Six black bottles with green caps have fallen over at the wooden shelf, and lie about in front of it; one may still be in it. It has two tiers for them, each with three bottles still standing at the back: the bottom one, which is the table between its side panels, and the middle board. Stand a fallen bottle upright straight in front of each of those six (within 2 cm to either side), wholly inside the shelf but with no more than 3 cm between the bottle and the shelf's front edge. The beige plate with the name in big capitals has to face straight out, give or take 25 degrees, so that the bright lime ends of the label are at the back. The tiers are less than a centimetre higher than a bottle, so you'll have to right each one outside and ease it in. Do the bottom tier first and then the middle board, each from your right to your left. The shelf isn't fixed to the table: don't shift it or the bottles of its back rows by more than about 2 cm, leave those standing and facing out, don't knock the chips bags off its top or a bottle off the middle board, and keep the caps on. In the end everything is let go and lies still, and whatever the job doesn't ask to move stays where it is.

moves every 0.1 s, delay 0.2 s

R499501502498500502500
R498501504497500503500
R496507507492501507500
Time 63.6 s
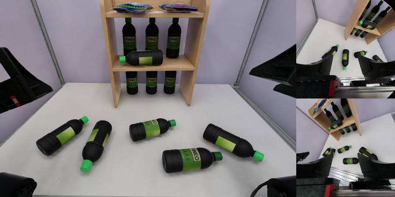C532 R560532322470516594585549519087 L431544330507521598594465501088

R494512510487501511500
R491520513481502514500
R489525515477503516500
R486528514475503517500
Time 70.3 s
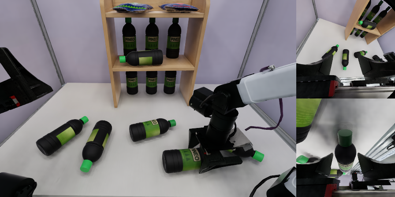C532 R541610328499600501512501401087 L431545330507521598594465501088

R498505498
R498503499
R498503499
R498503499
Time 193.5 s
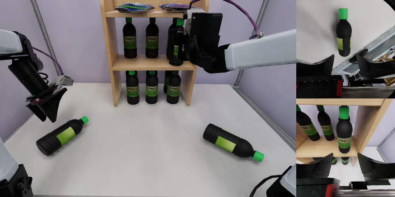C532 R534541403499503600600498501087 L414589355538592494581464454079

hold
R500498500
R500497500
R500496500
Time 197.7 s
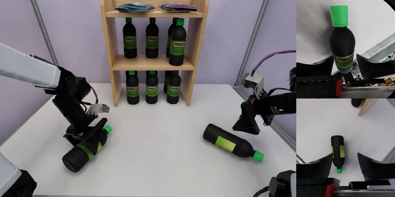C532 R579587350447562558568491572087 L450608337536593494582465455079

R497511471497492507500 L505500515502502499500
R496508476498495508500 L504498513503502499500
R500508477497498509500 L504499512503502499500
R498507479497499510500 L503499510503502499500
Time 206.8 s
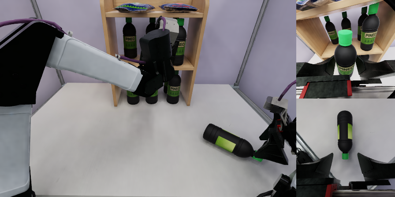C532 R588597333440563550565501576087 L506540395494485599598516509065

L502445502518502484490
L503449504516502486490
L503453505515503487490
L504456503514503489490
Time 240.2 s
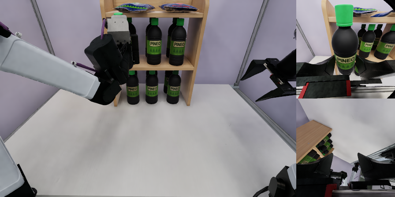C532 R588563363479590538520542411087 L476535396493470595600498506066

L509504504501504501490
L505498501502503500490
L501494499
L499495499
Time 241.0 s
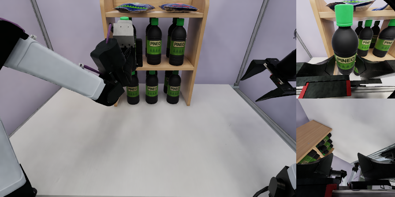C532 R588563363479590538520542411087 L480537398499470595600501502066

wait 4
L500497504502500500490
L501495508505501500490
L500488519512501500490
L501485528518502501490
L502491538519502502490
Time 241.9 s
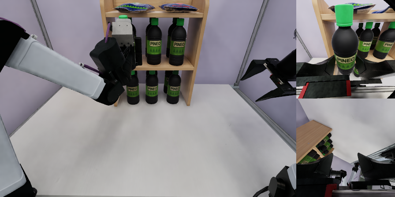C532 R588563363479590538520542411087 L479536399497467594600499502066

L502496541518502503490
L504497531514503503490
L504501523510503503490
L504501516507502501490
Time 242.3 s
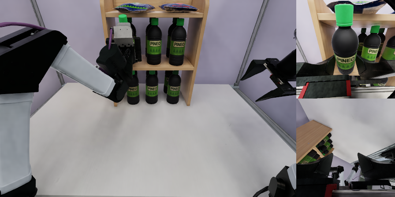C532 R588563363479590538520542411087 L478536413496455589600498503066

L504504512504502501490
L503515512499500502490
L502520509495500502490
L502525510491499503490
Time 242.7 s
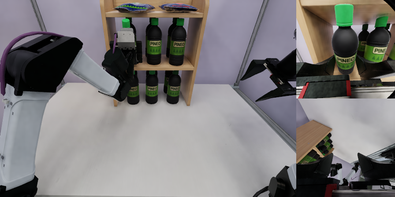C532 R588563363479590538520542411087 L479539420498453588600500503066

L502528511485499503490
L501530513480499503490
L500532514475499503490
L499534513471499504490
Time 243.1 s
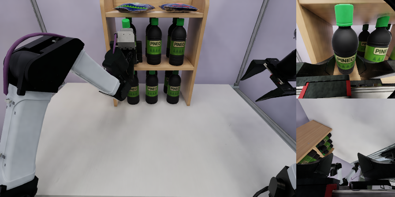C532 R588563363479590538520542411087 L479539421498453588600499502066

L498534511469498504490
L497534509469498504490
L497530507472498504490
L496526506475498504490
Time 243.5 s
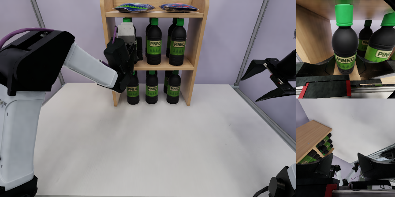C532 R588563363479590538520542411087 L479540425498466594600499501066

L496523504481497504490
L495521502485497504490
L494524500487497504490
L494528498487497504490
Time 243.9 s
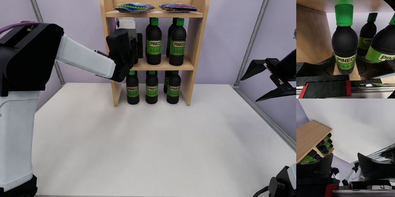C532 R588563363479590538520542411087 L480541428499479598600499501066

L494532498487497505490
L494536498486497506490
L494540498485497507522
L494544498484497508522
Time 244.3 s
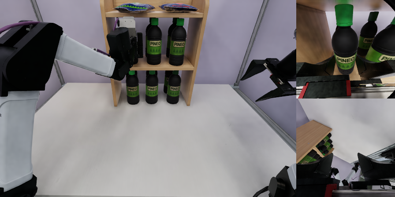C532 R588563363479590538520542411087 L480541428499481598600499501066

L494544498484497508521
L494544498484497508500
L494543491484496508500
L493541485485496507500
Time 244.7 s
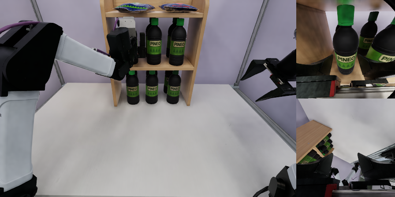C532 R588563363479590538520542411087 L480541428499481598600499501087

L492540471485495507500
L493541458486495508500
L493540453486494508500
L497538463487495508500
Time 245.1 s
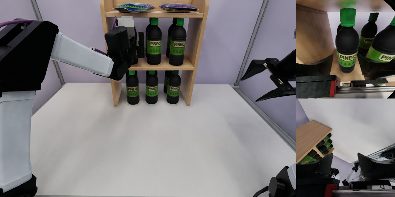C532 R588563363479590538520542411087 L478540425498482598600499502087

L498541469487496509500
L496546473486496510500
L497553473484496511500
L498551474484497512500
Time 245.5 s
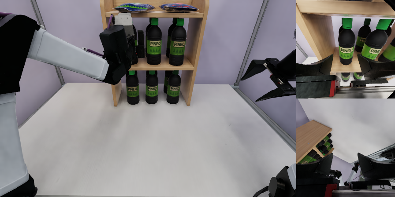C532 R588563363479590538520542411087 L478537415497480598600496502087

L500547477485497511500
L498546480485497512500
L497547482485497512500
L497549483485497512500
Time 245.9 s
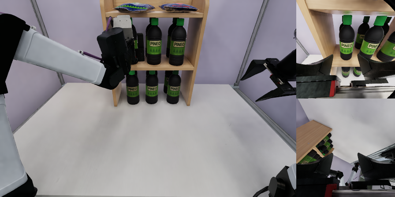C532 R588563363479590538520542411087 L479538409497481598600496502087

L497550483485497513500
L498549483485498513500
L498549486485498513500
L497548488485497512500
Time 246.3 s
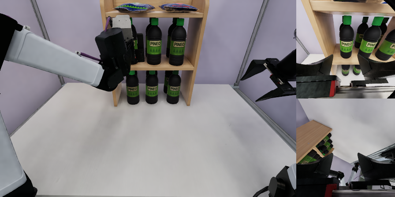C532 R588563363479590538520542411087 L479539406498481598600496502087

L497548491485497512500
L497550492485497513500
L498550492485497513500
L498550492485497513500
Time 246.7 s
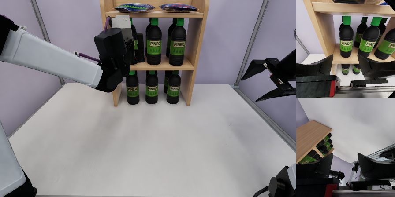C532 R588563363479590538520542411087 L479538405498481598600496501087

L498546493486498512500
L498536496488498510500
L497526499491498508500
L498517500493499505500
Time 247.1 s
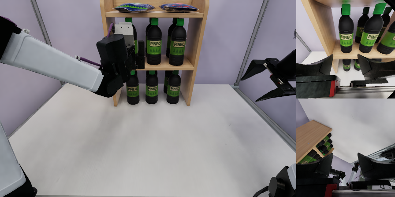C532 R588563363479590538520542411087 L479545403497487599600502503087

L500512500495500504500
L501508500497500502500
L501504500
hold
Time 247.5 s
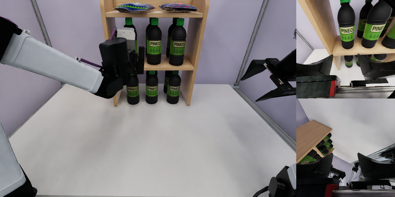C532 R588563363479590538520542411087 L478550403496493600600507504087

hold
hold
hold
hold
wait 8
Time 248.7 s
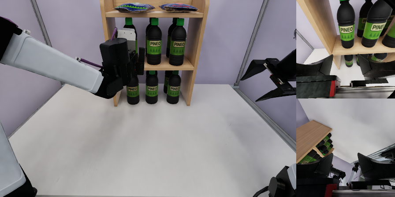C532 R588563363479590538520542411087 L478550402496493600600508504087

done
